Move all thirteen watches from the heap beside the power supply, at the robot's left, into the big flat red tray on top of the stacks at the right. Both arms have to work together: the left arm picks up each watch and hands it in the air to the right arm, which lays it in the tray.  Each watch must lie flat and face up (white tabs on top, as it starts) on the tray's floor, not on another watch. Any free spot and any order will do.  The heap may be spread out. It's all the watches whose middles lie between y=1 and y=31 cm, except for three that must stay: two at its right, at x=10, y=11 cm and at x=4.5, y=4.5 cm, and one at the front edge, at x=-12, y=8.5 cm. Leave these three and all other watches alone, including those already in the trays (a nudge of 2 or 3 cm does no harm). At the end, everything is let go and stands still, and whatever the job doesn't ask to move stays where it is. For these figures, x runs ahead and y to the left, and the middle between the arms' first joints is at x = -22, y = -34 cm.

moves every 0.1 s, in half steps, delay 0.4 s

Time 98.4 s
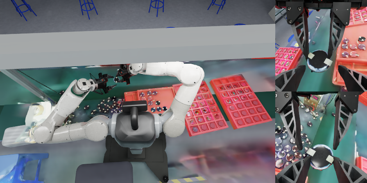C563 R465724392432573503466465587037e570648348 L458723386567556548534534412057e377701287

R744690473473504493490e588592482
R742692421469500491490e580588471
R723678379467498490490e569578463
R689646363469496491490e555564460
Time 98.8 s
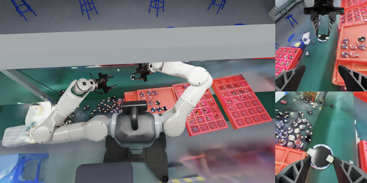C563 R505748406428569498470472591037e588664349 L458723386567556548534534412057e377701287

R641606373475496492490e540548466
R583560416485498495490e522528477
R533524463492500499490e508512491
R510506491
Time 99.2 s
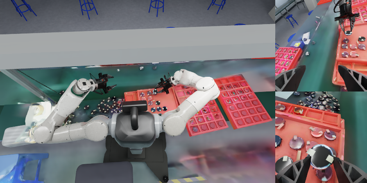C563 R545779389431571483467490594037e601678344 L458723386567556548534534412057e377701287

R503502496
hold
hold
hold
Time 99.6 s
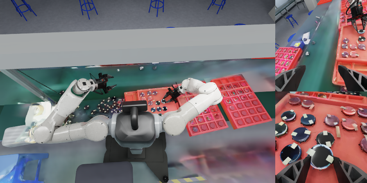C563 R560790375434571476465500594037e606683340 L458723386567556548534534412057e377701286

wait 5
L493500505500496498500e501502496
L468500523501484492500e503512484
L432500543504468487500e508526467
L393508557505452481500e512538449
L356520561504438474500e521546437
L319540551503428470500e530554428
L290564530501418470500e542558420
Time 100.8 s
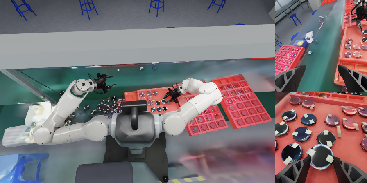C563 R560790374434571475465500594037e606683340 L453723389565554554542534416057e378703284

L270592496497412471500e552560417
L264622455492408472500e564560417
L271648411488406474500e576556421
L298668371484408475500e583552427
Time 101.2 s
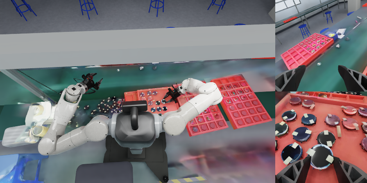C563 R560790374434571475465500594037e606683340 L421729400541541581581524447057e383713270

L334680339480412476500e588546435
L378682318478420476500e588538446
L421670315475428478500e584532455
L456652322475438482500e577526466
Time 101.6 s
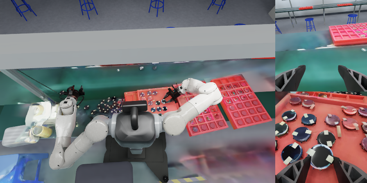C563 R560790374434571475465500594037e606683340 L368760384482545587598504519057e399726253

L486622350478452484500e565518474
L501590385484464487500e549512484
L503552432491480492500e528506490
L500520474496492497500e511502496
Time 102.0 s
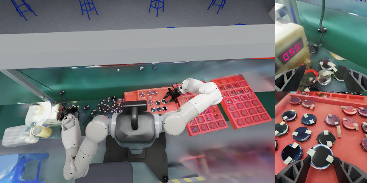C563 R560790374434571475465500594037e606683340 L350791351452562562578498562057e414732243

L499504494
hold
hold
hold
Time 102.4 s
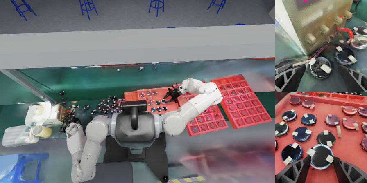C563 R560790374434571475465500594037e606683340 L349807331445571544563500578057e423735240

R500504500 L498504502502500500494
R500508500 L498508502502500500494
R499508504 L498512502
R499506506 L498510502
R497506504 L497508504
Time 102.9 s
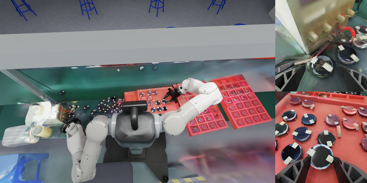C563 R560790374434571475465500594037e606683340 L349807331445571544563500578056e423735240

R497506504e505512497 L495508503
R497506504e505514495 L495508503
R499506504 L495508503
R499508504 L497508504
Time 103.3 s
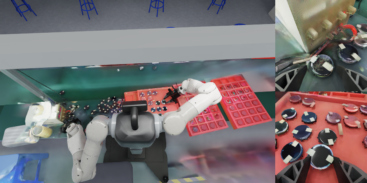C563 R561792374434571475466501594037e605685341 L349809331445571544562500578052e423735240

R499508504 L497508504
R497506504 L497508504
R497506504 L495508503
R497504504 L497506504
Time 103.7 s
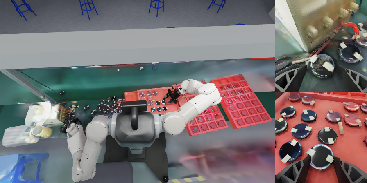C563 R561794374434571475466501594037e606686340 L349811331445571544562500578052e422736241

R499502504e505508495
R499500504e505508495
R499498504
R497498504
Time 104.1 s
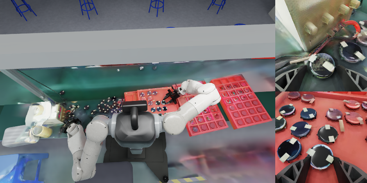C563 R561795374434571475466501594037e606687341 L348813331445571544562500578052e422737242

R497498504
R499498504
hold
hold
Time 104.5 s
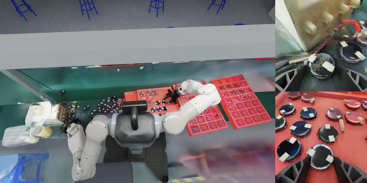C563 R560795374434571475465500594037e606688340 L348813332445571544563500578052e422737242

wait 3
R500500500500498500515 L498500500500500500460
R500502500500498500515 L498500500500500500460
R500502498500500500513 L500498500500500500461
R501500496 L500498500500500500462
R498498498 L507496493500500500462
R500496500 L516496487
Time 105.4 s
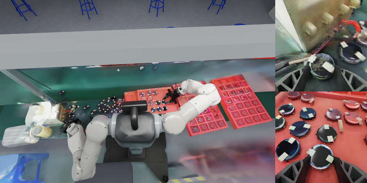C563 R560795375434571475465500594044e606688340 L348813332445570545563500578038e422737242

R500492498 L519490483
R500488498e511502484 L519484483
R500492498e511504486 L512488488
R500478502 L512468488
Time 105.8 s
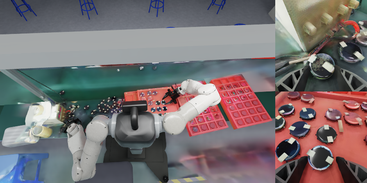C563 R560795375434571475465500594051e606688340 L349812331445570545563500578038e422736241

R502466498 L514440486
R485458506 L520428503500510502490
R467460505504500501500 L527430523501520504490
R444456507506500501500 L538436541503530507490
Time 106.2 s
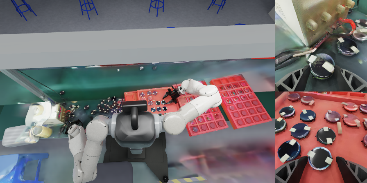C563 R561792374434571475465500594051e608687337 L353808328445571545563500578038e425733237

R430452509508500501500 L546442550505536507490
R423450512508498501500 L552444551505538507490
R423450512508498501500 L553446547503538509490
R423450514508498501500 L555446548503538509490e495476493
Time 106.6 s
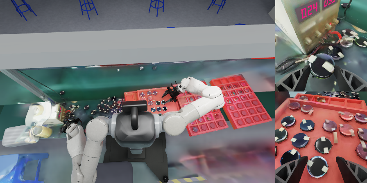C563 R556785375434571476465499594051e609685334 L357796331448569550570500572038e426727234

R425450514508498501500 L555444548505538507490e501488496
R425450514508498501500 L553444545505538507490
R425450512508500501500 L554446541503538509490
R425450512508500499500 L558446542505538509490e494494501
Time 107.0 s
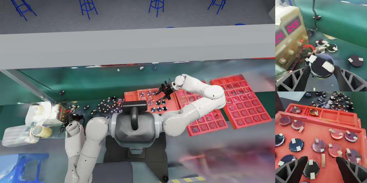C563 R542776378434572480466495594051e609680334 L368785341461565565587503550038e423718231

R425452514508498499500 L560446542505538507490e497508504
R423452514508498501500 L558442542505536507490
R425452512508498501500 L558442542505538507490
R425452512508498499500 L560446540505538507490e477510514
